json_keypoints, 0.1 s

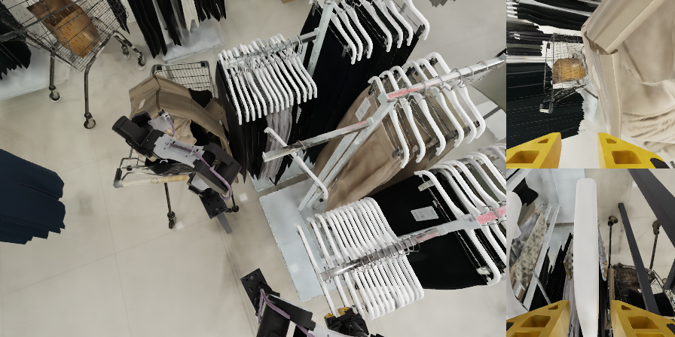R 175 -356 1184, 5 35 -94, -99 16 1, 26. L -78 533 1239, 18 85 -49, 6 -50 -86, 23. Camera 11 -132 2122, 17 32 -93, 88 -48 0
{"right": {"points": [169.3, -397.9, 1296.6, 198.1, -359.9, 1184.1, 152.3, -352.5, 1184.4]}, "left": {"points": [-100.0, 430.6, 1297.5, -76.7, 522.4, 1220.7, -79.2, 544.0, 1257.7]}}

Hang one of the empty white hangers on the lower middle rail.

{"right": {"points": [169.4, -398.1, 1296.2, 196.0, -359.7, 1183.6, 154.1, -353.1, 1184.0]}, "left": {"points": [-105.1, 420.7, 1305.5, -76.2, 511.1, 1228.9, -78.5, 533.1, 1266.4]}}
